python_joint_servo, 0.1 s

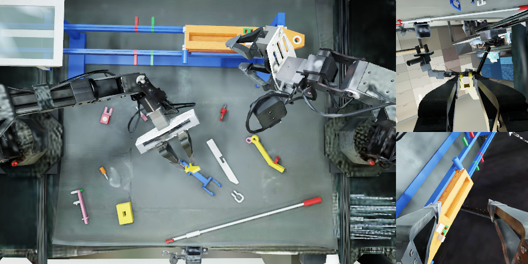R joints -24 -22 28 0 31 -76, 166 -90 280, 31 73 -61, 45 45 77, 60. L joints 19 17 22 -80 67 -47, -54 12 151, -80 -48 -36, 47 -88 13, 17. Camera 10 -13 839, 2 0 -100, 0 -100 0
right.servo_j([-0.420, -0.381, 0.488, -0.001, 0.537, -1.330])
right.gripper.move(0.060)
left.servo_j([0.339, 0.292, 0.381, -1.396, 1.162, -0.821])
left.gripper.move(0.017)

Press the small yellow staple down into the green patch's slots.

right.gripper.move(0.061)
left.servo_j([0.352, 0.275, 0.438, -1.495, 1.159, -0.921])
left.gripper.move(0.000)
